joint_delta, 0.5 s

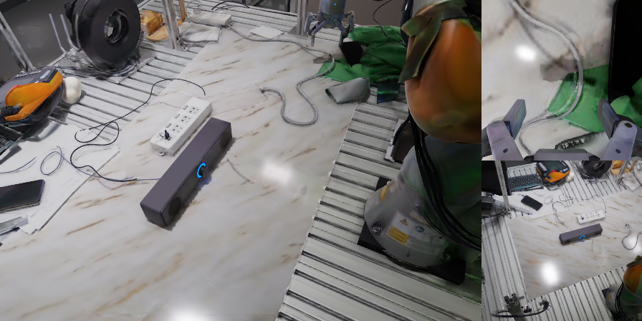R joints -49 50 -10 -71 9 62 5, 372 -522 68, -1 3 -100, -90 -44 0, 87. Camera 118 495 654, 34 -57 -74, -88 -47 -5

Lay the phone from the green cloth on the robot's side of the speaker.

R392607509686490582375501
